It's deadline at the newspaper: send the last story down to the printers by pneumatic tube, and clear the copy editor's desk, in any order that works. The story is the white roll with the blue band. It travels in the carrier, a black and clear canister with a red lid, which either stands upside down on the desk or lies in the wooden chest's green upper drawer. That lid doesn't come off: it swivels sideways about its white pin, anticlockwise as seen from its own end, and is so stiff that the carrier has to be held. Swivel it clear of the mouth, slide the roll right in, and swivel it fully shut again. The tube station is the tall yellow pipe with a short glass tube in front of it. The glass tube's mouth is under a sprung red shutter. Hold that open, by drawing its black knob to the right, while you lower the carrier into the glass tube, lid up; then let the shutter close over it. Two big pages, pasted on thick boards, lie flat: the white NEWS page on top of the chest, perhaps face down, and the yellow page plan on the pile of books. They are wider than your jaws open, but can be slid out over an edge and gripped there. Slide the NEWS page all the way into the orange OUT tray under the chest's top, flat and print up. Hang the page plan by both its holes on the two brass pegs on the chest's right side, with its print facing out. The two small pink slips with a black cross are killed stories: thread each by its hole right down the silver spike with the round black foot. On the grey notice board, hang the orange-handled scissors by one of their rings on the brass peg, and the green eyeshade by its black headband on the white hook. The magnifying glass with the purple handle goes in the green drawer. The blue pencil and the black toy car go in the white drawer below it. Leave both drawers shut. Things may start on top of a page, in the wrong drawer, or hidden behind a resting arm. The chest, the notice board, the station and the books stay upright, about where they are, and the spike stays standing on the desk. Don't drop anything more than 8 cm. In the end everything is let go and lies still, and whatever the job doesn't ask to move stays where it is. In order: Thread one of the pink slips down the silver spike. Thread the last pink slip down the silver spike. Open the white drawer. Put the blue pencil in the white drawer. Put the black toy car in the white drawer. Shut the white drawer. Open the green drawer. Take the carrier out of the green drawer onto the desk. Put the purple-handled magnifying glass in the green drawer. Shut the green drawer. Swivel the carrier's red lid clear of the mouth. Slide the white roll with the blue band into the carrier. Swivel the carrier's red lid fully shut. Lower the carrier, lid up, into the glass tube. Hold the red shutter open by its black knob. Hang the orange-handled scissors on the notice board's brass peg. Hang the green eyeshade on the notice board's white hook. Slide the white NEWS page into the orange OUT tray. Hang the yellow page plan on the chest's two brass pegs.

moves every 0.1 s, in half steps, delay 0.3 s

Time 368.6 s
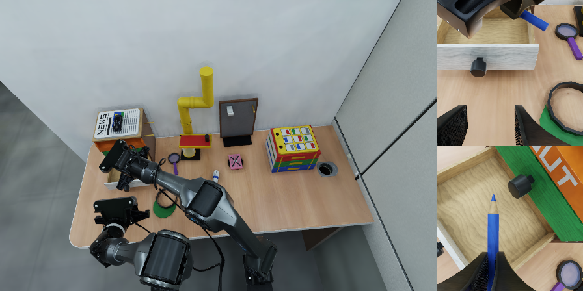C556 R417695358470587539548478585008 L415705328490566574599502511042

R471488502502492503500
R473488503502492503500
R473488503502492503500
R475488502502492503500
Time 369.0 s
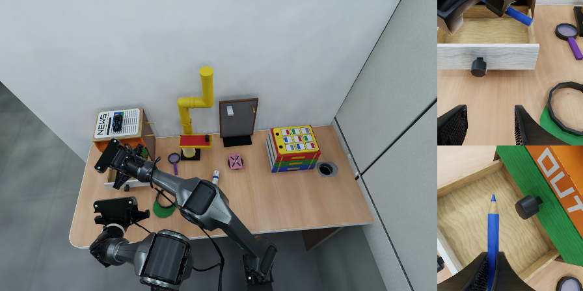C556 R413696360469587538543477587008 L415705328490566574599502511042

R481488500500496504500
R486488497
R489486498
R489486498
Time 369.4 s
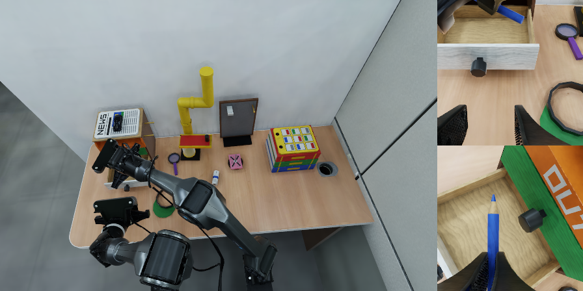C556 R411696361468587538540476588008 L415705328490566574599502511042

R489486498
R491488497
R494494499
hold
